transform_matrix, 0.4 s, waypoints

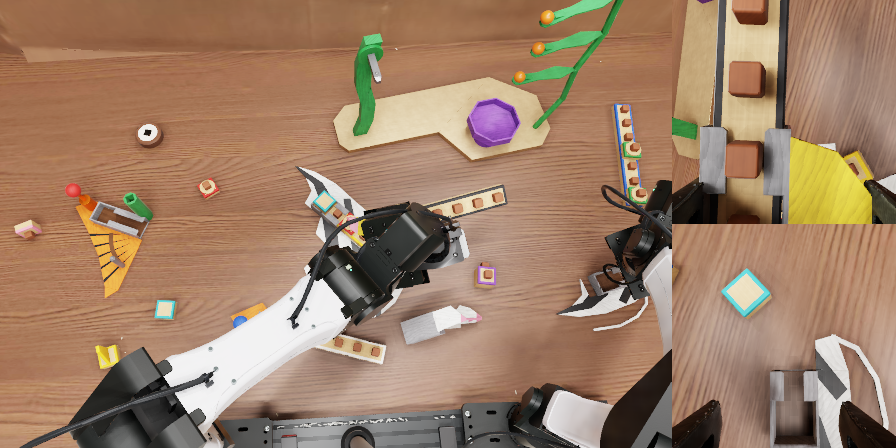R 236 -461 97, 15 -48 -87, -97 -23 -4, 58. L 285 -72 167, 55 -36 -75, -84 -23 -50, 74. Camera 44 46 888, 34 -2 -94, -6 -100 0
right matrix: 0.179 -0.972 0.151 0.236 -0.848 -0.230 -0.477 -0.461 0.498 -0.043 -0.866 0.097; gripper: 0.058
left matrix: -0.011 -0.837 0.548 0.285 -0.903 -0.227 -0.365 -0.072 0.430 -0.499 -0.753 0.167; gripper: 0.074

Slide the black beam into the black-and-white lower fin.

right matrix: 0.204 -0.973 0.105 0.230 -0.849 -0.229 -0.477 -0.454 0.488 0.008 -0.873 0.068
left matrix: -0.012 -0.837 0.548 0.285 -0.903 -0.227 -0.366 -0.072 0.430 -0.499 -0.752 0.167; gripper: 0.032
